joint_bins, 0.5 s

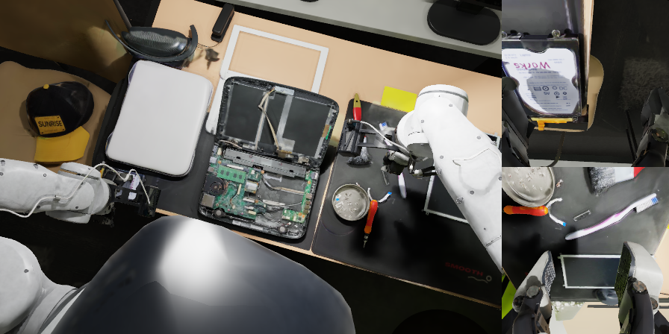R joints 16 -56 -27 -80 -16 -51 59, 473 -202 172, 0 0 -100, 99 17 0, 60. L joints 19 -8 35 -129 62 -6 -48, 144 328 29, 5 1 -100, -98 -20 -5, 107. Camera 190 -8 1045, 16 7 -99, 41 -91 0

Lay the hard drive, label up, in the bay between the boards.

128 128 128 128 128 128 128 126 118 127 120 135 110 108 127 162
